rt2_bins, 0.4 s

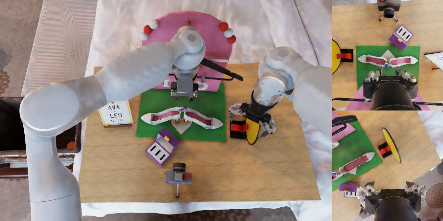R 462 -181 332, -14 0 -99, -44 -90 6, 100. L 561 36 294, 0 -1 -100, -7 100 -1, 43. Camera 167 26 1077, 40 8 -91, 14 -99 -2

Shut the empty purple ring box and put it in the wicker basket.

0 128 134 127 129 129 112 0 123 131 127 118 131 142 145
